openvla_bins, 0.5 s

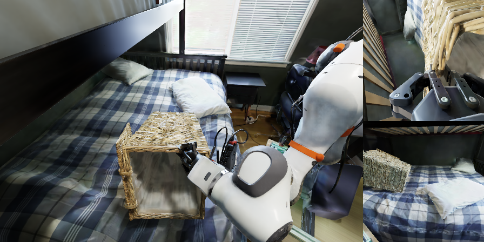R -6 108 530, -51 -27 82, 0 95 31, 19. Camera 906, 0 -73 -68

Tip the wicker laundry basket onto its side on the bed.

134 173 119 144 125 130 0
